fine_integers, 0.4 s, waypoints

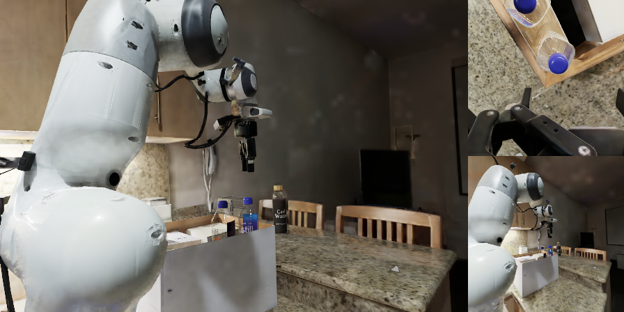R 584 261 430, 2 0 -100, 60 80 1, 88. Camera -91 -343 460, 71 70 3, 70 -71 -4
58428,26099,43023,9969,29599,28,8759

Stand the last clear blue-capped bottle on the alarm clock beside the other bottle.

57602,25802,43658,9965,29805,-61,8757
